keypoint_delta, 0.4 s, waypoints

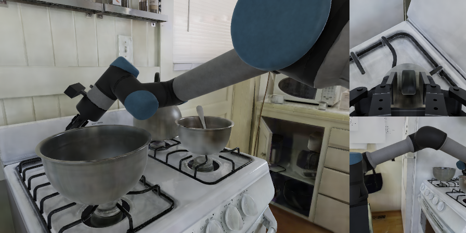R -330 223 620, -67 73 -9, -14 0 99, 27. Camera 315, 0 23 97, 100 0 0

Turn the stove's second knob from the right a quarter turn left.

R513459501499500500499500500
